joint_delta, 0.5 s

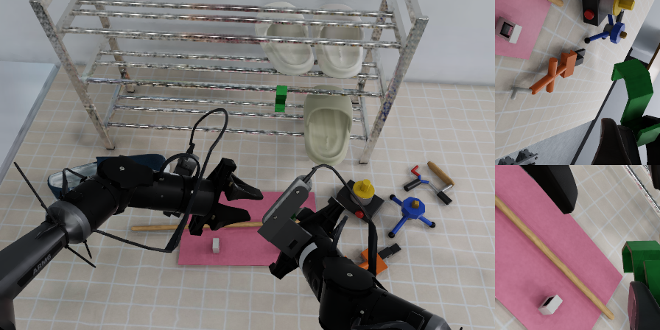R joints 56 85 -57 -59 38 37, 309 -40 200, 77 22 -60, 59 -59 55, 21. L joints -18 90 -63 -68 52 -11, 324 36 208, 21 -83 -51, 42 -40 82, 40. Camera 10 11 764, 58 5 -81, 8 -100 0

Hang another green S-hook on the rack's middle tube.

R403485454777501651479 L447404543692439771501
